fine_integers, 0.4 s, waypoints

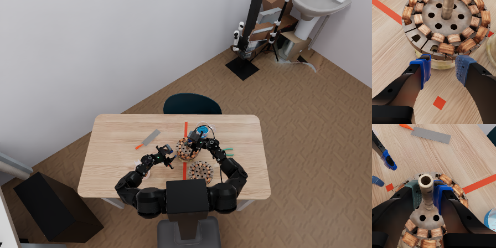R 376 -17 175, 41 71 -57, 87 -50 0, 14. L 330 69 118, 44 -69 -58, -84 -54 0, 30. Camera -161 -8 1370, 48 -1 -88, -6 -100 -2
37605,-1721,17487,-21066,-12205,-11063,1373,33001,6937,11824,21577,-11691,11138,3042

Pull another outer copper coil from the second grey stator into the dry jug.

37171,-2138,16389,-21442,-12577,-10576,0,33688,5527,11426,21440,-11840,11077,3068
